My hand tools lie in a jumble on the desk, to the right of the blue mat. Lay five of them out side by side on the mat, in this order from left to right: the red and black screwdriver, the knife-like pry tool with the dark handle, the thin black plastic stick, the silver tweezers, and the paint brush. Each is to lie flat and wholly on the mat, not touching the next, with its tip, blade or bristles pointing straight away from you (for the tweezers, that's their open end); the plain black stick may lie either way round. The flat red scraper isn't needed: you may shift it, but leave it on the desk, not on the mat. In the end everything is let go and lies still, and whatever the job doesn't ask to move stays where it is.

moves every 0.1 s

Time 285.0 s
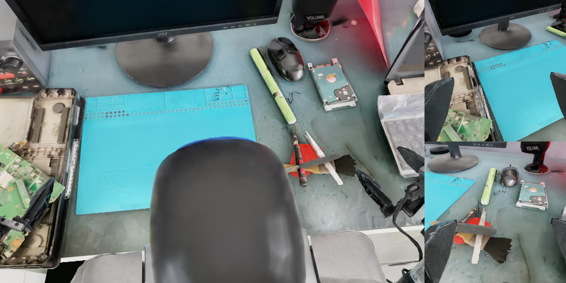C565 R570641308456526586589502545083e562649243 L432622296527526593596500472082e436642236

R495500503502497501460
R489501506503494503460
R479502512504485501470
R471504515505477498489e512495506
R467506517502470488500e525487509
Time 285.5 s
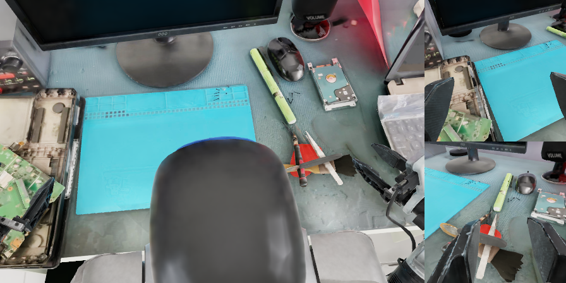C565 R563642312441523577579499561040e565649247 L432622296527526593596500472082e436642236

R465506517501466481500
R467506516497466471500
R470510514493467465500
R474512511489469460500e544451534
R476512509486471458500e539439541
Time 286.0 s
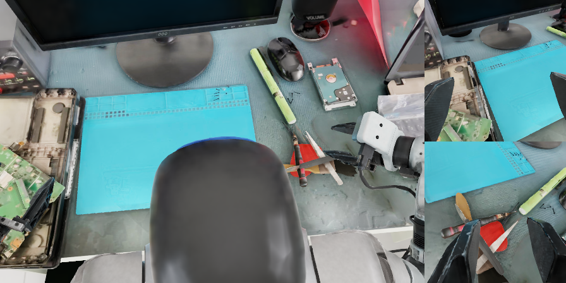C565 R551645318432562539532478592040e580635260 L432622296527526593596500472082e436642236

R482515503484473459500
R487515500483475462500
R500516493482477464500
R511515489481479465500e495453536
R515514486482482470500e492466528
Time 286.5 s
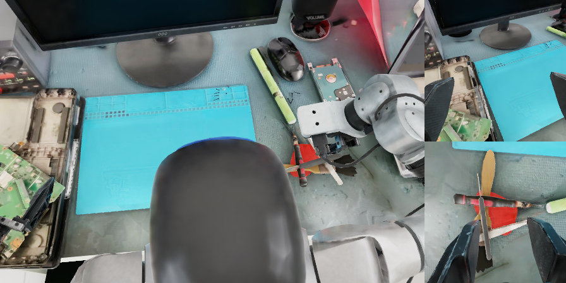C565 R548648317470596501482493598040e585612279 L432622296527526593596500472082e436642236

R516512487483484473500
R513511490486489481500
R512507493490493485500
R509506495494498492500
R505501499498500497500
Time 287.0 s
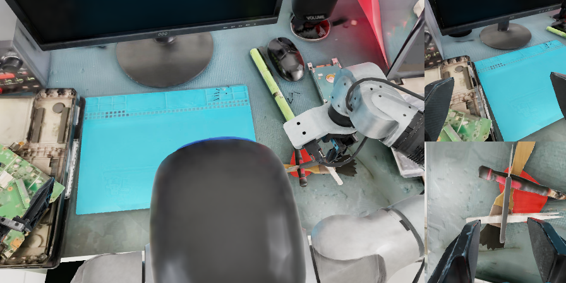C565 R552651313496599483468514594040e581603286 L432622296527526593596500472082e436642236

R502499502
R500496505
R499496505
R499495505
R499496505
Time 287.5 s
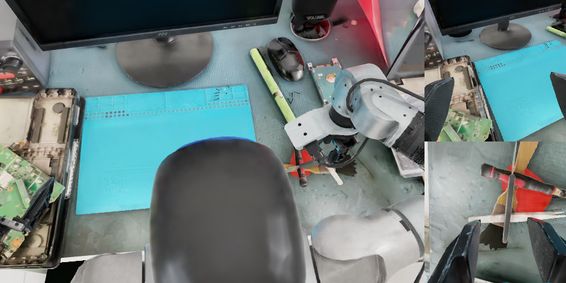C565 R552651313496599483468515594040e581603286 L432622296527526593596500472082e436642236

R499496504
R500497503
R500498501
hold
hold
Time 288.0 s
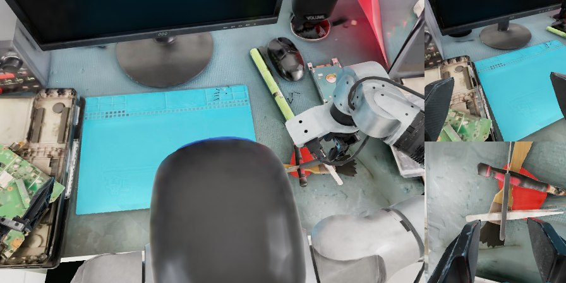C565 R552651314496599485469513594040e581603286 L432622296527526593596500472082e436642236

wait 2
R498504500500500500490
R496507500500501500490
R494514500500503500494
R494521498499504500500
R496525497500503499500e498502504
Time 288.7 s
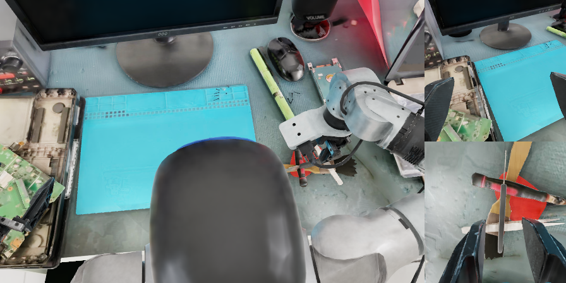C565 R550654314494599485471513595030e581604287 L432622296527526593596500472082e436642236

R498525497500503499500e499501503
R500521495
R500518494
R500511496
R500506497
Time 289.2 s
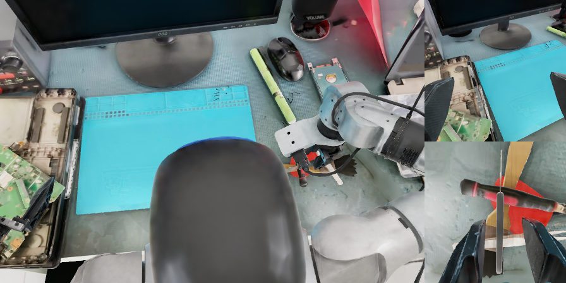C565 R550661314494599486474512596030e580605288 L432622296527526593596500472082e436642236

R501503498
R501503498
R501503498
R501503498
R500502498
hold
R500501499500500500470
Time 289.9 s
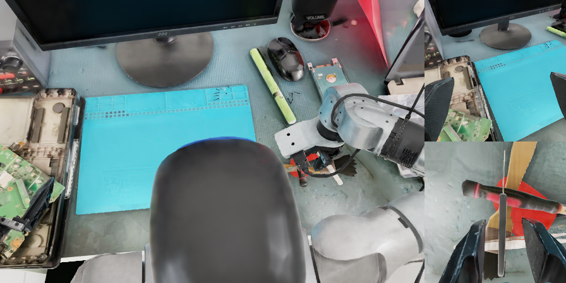C565 R550662313494599485474513596024e580605288 L432622296527526593596500472082e436642236

R500500500500500500470
R500500500500500500483
R500500500500500500495
R500500500500500500495
R500500500500500500495
R500493500
R500487500
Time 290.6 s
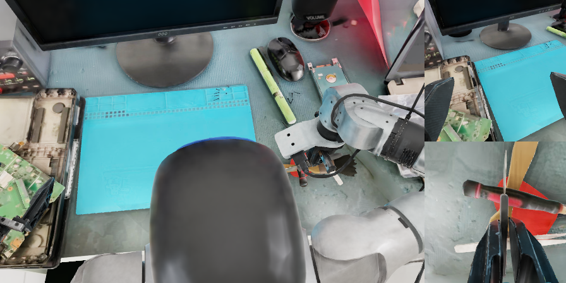C565 R550661313494599485474513596006e580605288 L432622296527526593596500472082e436642236

R500476500
R499468500
R499470500
R499476500
R499486500
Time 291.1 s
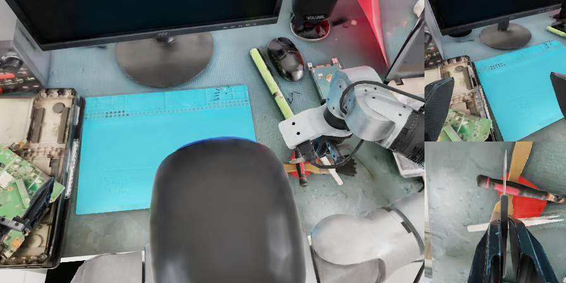C565 R550651313495599485473513595006e580601286 L432622296527526593596500472082e436642236

R500493500e499492499
R500497500e499494499
hold
hold
hold
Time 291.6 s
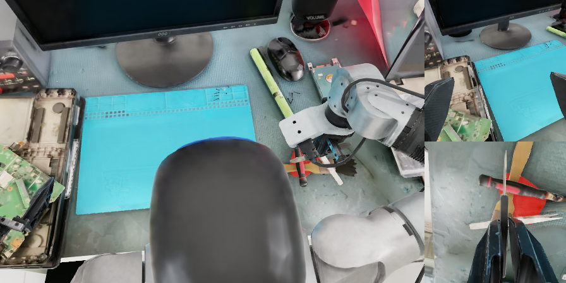C565 R550650313495599485473513595006e580599286 L432622296527526593596500472082e436642236

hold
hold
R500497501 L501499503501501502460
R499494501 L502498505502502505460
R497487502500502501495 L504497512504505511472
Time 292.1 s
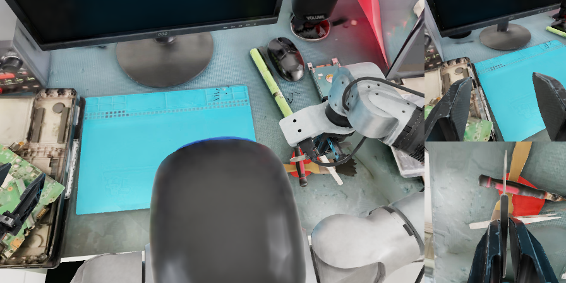C565 R550649313494599485473513595006e580599286 L433622296527526593596502471051e435642236

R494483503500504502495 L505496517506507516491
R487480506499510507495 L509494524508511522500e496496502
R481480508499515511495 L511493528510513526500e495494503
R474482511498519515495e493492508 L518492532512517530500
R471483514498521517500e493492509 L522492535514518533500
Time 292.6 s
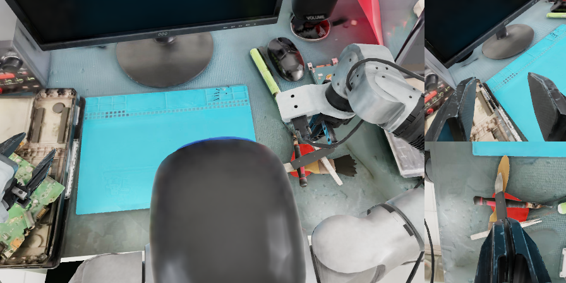C565 R542640316478597488489510599000e578597288 L437619308535525590581539457042e434641239

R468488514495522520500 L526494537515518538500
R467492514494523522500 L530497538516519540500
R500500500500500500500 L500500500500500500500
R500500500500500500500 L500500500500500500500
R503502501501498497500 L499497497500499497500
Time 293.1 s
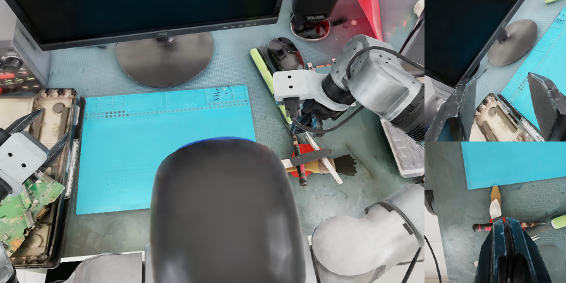C565 R536639319464592488503514599000e577596290 L442619315539527588564561453042e432640243

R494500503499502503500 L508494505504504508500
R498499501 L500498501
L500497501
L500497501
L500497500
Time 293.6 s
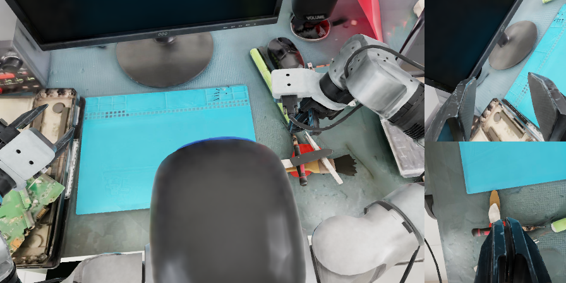C565 R535639319462592488504515599000e577597291 L443618316540527588561564452042e431639244

hold
hold
hold
hold
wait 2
R505504499500497497539
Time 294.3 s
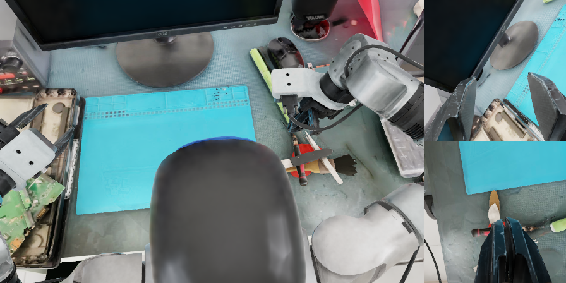C565 R535639319462592488503514599005e577597291 L443618316540527588560565453042e431639244

R510509499501494494539
R519518498501488489529
R526525497502484485510
R529529497502481483500
R531529497502480482500
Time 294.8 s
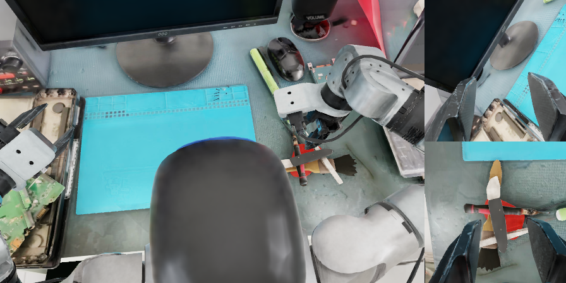C565 R543647318479597485487513598039e578598290 L443618316540527588560565453042e431639244

R525524497502484486500
R520518497501487489500
R511510498501493493500
R506505500500496496500e498495501
R502502500e498495501
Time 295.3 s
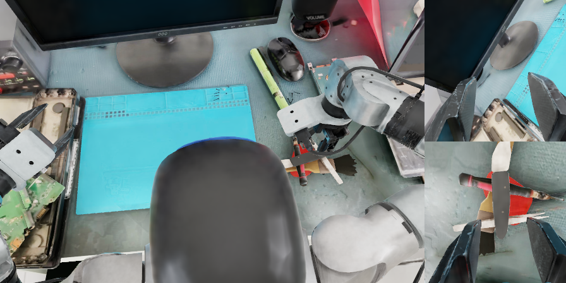C565 R549652318493599485474513596039e578599290 L443618316540527588560565453042e431639244

R501502499
R501503497
R500502498
R500501499
hold
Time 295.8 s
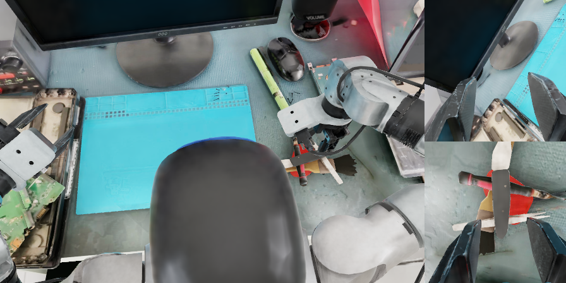C565 R550653318494599484475514596039e578598290 L443618316540527588560565453042e431639244

hold
hold
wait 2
R500503500
R500507499
R500514498
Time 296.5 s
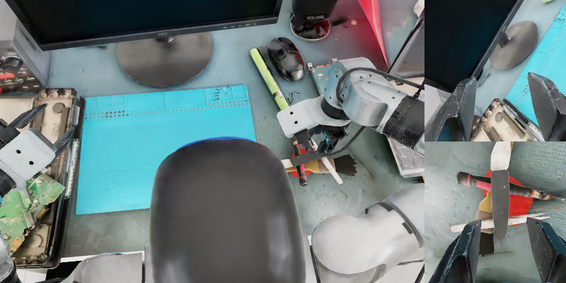C565 R550653318494599485475513596039e578598290 L443618316540527588560565453042e431639244

R501519496500499501500
R500522496
R500522496
R500518497
R500514498
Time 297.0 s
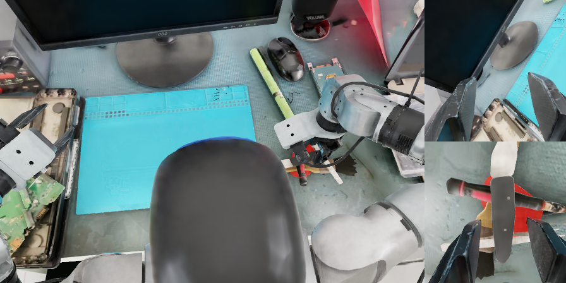C565 R549662317492598484474513596039e578601291 L443618316540527588560565453042e431639244

R501508499
R502505500
R502502500
R502502500
R502501499
R502501500
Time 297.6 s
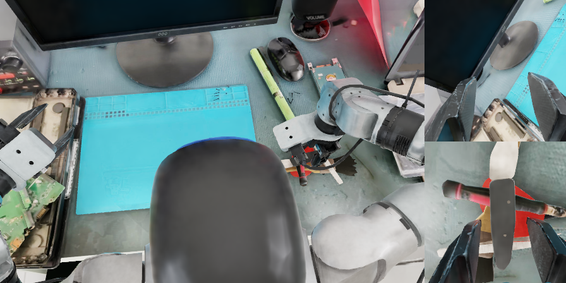C565 R549664316492598484474513596039e578602291 L443618316540527588560565453042e431639244

hold
hold
hold
R500500499499500500461
R500500499499500500461
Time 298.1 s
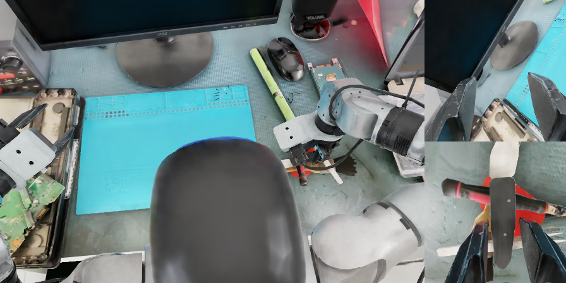C565 R549664316493598484474513596022e578602291 L443618316540527588560565453042e431639244

R500500499499500500475
R500500500500499501483
R499500500500499501483
R500500500500500500483
R500494500
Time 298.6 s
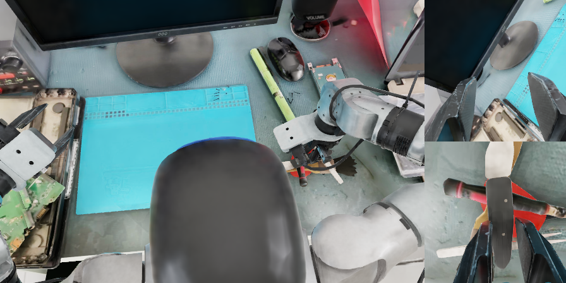C565 R549664316492598484473514595018e578602291 L443618316540527588560565453042e431639244

R500487500
R500476500
R499469501
R498471500
R498476500
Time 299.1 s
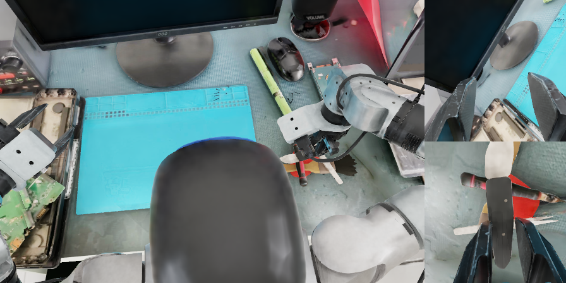C565 R550654316494599484473514595018e578598289 L443618316540527588560565453042e431639244

R499485500
R499492501
R499497501
R498497501
R498497501
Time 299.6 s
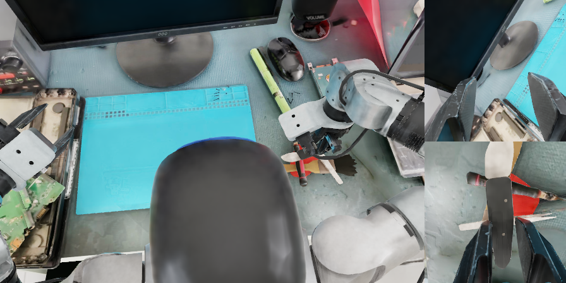C565 R550652316494598484473514595018e578598289 L443618316540527588560565453042e431639244

R498497501
R499498501
hold
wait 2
R500497500 L500499505500499503500
R500494500 L501498509500497505500
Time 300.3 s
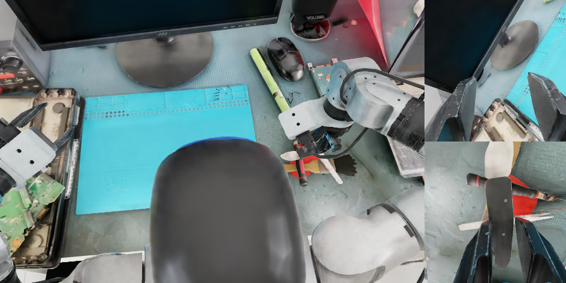C565 R549651316493598484473513595018e578597288 L443617317539528588559566453042e430637245

R496487501498502505490 L504496519500495513500
R493482501496504509490 L508494526500494519500
R486479503494507517490 L519495531504497527500
R480479503492509523490 L527499532508500530500
R473480505490512528490 L539505525518507530500
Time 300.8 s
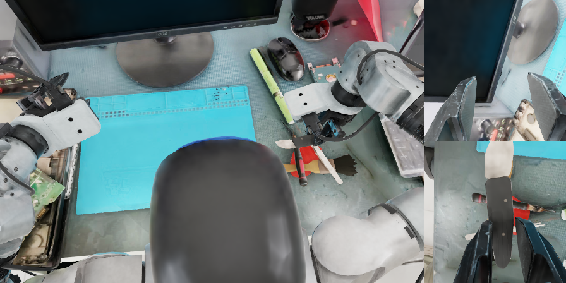C565 R544643317472593478479516596018e578597288 L450615328525533591533586460042e424626251

R469482505488513531490 L545508519526513529500
R464483506487513533490 L549510510534520524500
R461484508488514535490 L550509504538525522500
R458484509488515536490 L547509498538532523500
R458485510487516537490 L543510496537535526500e499498512
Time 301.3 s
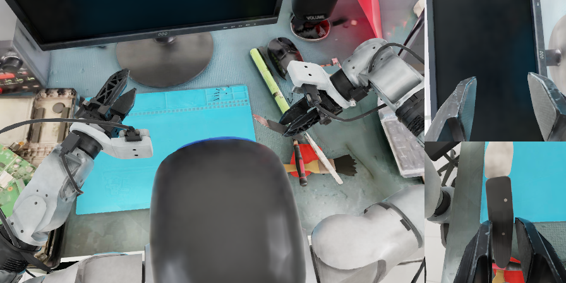C565 R529638319428563472489529595018e578602290 L470617333548500588491599506042e425626252

R458485510487516537490 L539514493533537528500
R458485511488516537490 L536517491530537528500
R460486511489515536490 L532520491528534525500
R462486510489514535490 L529522491527532523500
R466487510491513531490 L525521492525529520500
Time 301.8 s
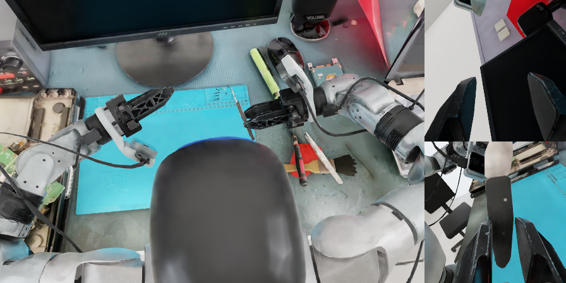C565 R513636322403519483492544590018e578612292 L485620330585491552473578557042e425626264

R469487509491512529490 L522519493524526518500
R474488508493510524490 L518516494521521515500
R479490506494509521490 L515512495519518512500
R486492504496507515490 L511507497514513508500
R489494502497505511490 L508503498510509505500
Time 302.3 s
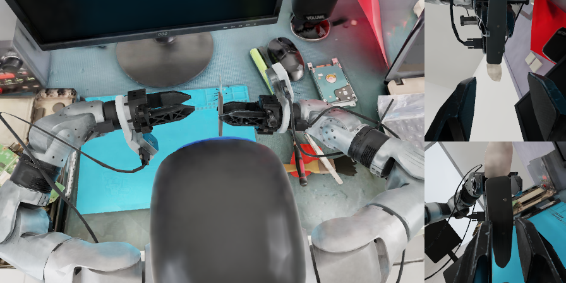C565 R502633325401484498490552585018e574623293 L493627327598502520482550585042e429628276

R494495501499502506490e497513497 L504499499506504502500
R496496500499500503490e498510497 L502495500504502500500
R499498499 L502493500503501499500
R499499499 L502492500502501498500
R499500498 L502492501502501498500
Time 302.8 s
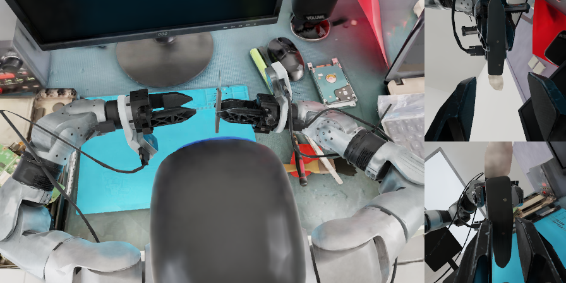C565 R501632326402480500489552584018e574626292 L494628327598504518483547586042e430628277

R498500497 L502492500502501498500
R499500497 L501494500
R499500498 L500496500
L500496500
L501497500
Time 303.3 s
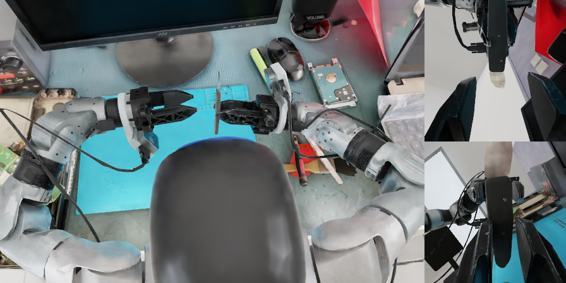C565 R501632325402480500489553584018e574626292 L494626327599502517484546587042e430628277

hold
hold
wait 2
L503500501
L507500502
L514500503
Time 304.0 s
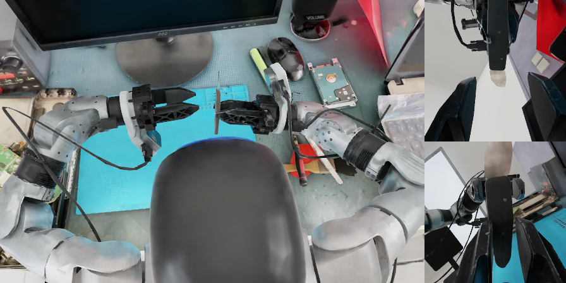C565 R501632325402480500489553584018e574626292 L496625328598501517484545588042e431629278

L519501503
L522502503
L523503502
L519504501499501502500
L515504500
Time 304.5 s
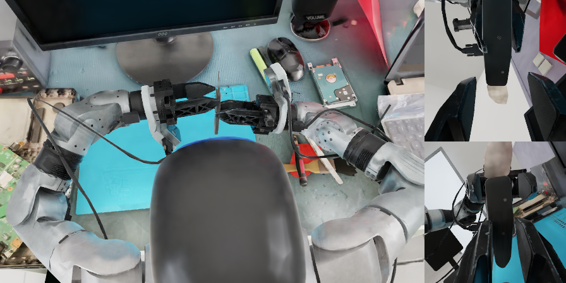C565 R501632325402480500489553584018e574626292 L504625330598501517484545588042e434630283

L508504499
L505504498
L502503498
L502503498
L502503497
L502503497
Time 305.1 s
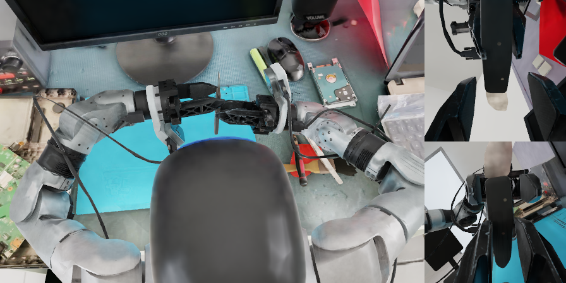C565 R501632325402480500489553584018e574626292 L506625330599502517484546588042e435631284

L501502498
L500502499e498496500
L500501500499501501460
L500499500500501500460
L500499501500500499471e502503500
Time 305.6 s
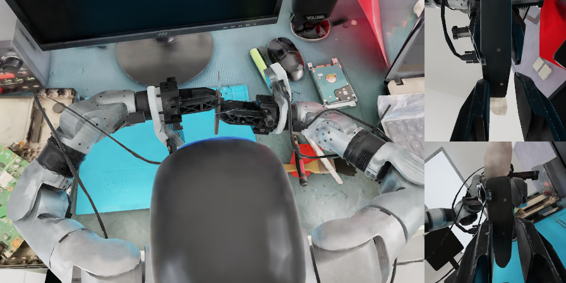C565 R501632325402479499488552584018e574626292 L506626330599503516484546587018e435630284

L500499500500500499482e502504500
L499499500500500500482
L499499500501500500482
hold
hold
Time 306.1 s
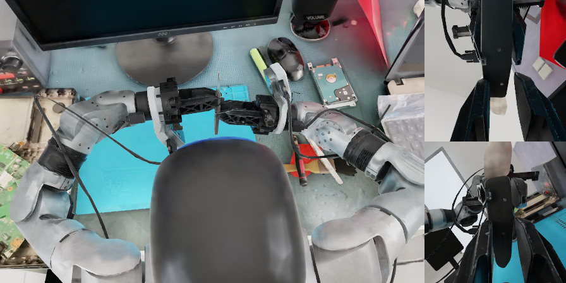C565 R501632325402479499488552584018e574626292 L506626330599503516485546587018e435631284

hold
hold
R500500500500501500520
R500500500500501500520
R500500500501500500516
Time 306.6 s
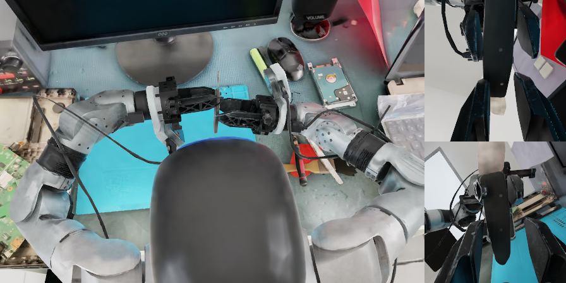C565 R500632325402480500490553584035e574626292 L506625330599502516485546588018e435631284

R500498499
hold
hold
hold
R502500500 L499501500
R504500500 L498501500
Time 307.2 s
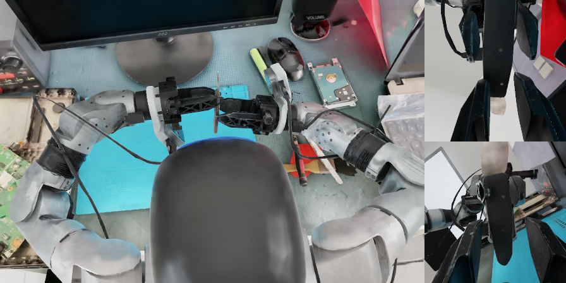C565 R501632325402479499489552585036e574626292 L505626330599502516485546588018e435630284

R509502500 L495502499498499502490
R512504501 L492503499497498503490
R514505501502500496500 L489504498495495507490
R514506500504499493500e505497494 L488503498493494509490
R514507499513496479500e507484498 L487506497491492511490
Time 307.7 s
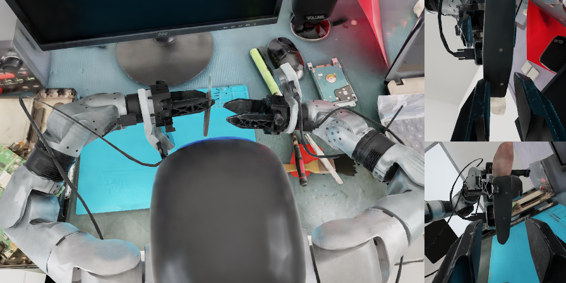C565 R505633325401483498490550586036e576625291 L502628330597511521476548584018e432628282

R513508499521493467500 L487508497489491512490
R514510499526489459500 L487510497489490514490
R513512498526487459500 L487512497488490515490
R515516497525484460500 L487515497487489516490
R517516498525483460500 L486518497486488517490
